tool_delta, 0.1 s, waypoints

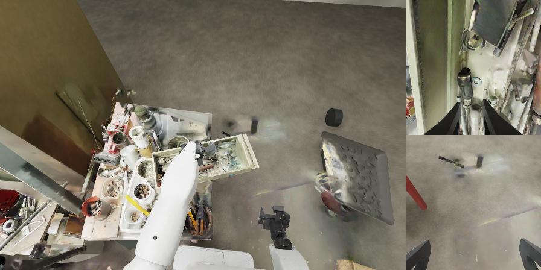R 330 1039 182, 10 59 80, 99 -4 -9, 89. L -53 790 361, -7 93 35, 31 35 -88, 21. Base. Head 6 59. Camera 1059, 0 86 51, 100 1 0

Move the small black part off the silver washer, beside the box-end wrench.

R500500500500500500500 L497500505500500500499 E500501
